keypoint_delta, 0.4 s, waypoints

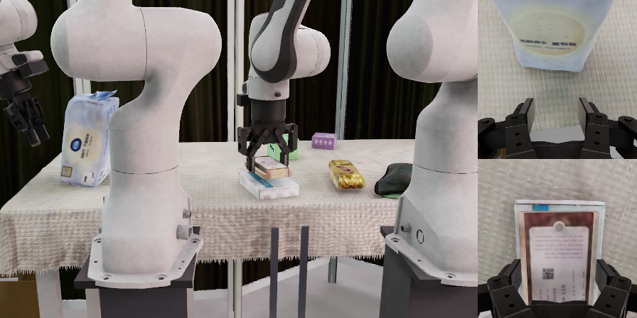R 66 320 1121, 0 100 0, 93 0 36, 68. L -470 268 1185, 38 93 -2, -4 0 -100, 43. Camera 375, 0 26 97, 100 0 0

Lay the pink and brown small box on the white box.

R500512500536500516462501487 L500500500500500504500500495
